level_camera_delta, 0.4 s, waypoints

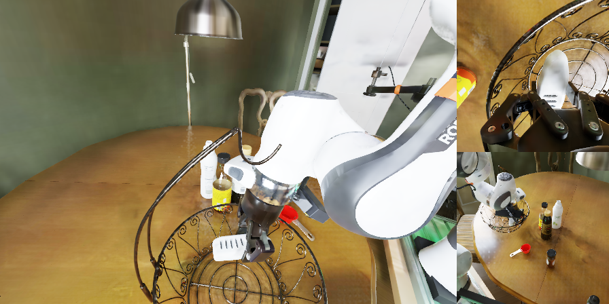R 58 387 255, -17 98 -3, 19 1 -98, 52. Camera 461, 3 50 87, 100 -6 0

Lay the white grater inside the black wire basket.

R491529490500502503460
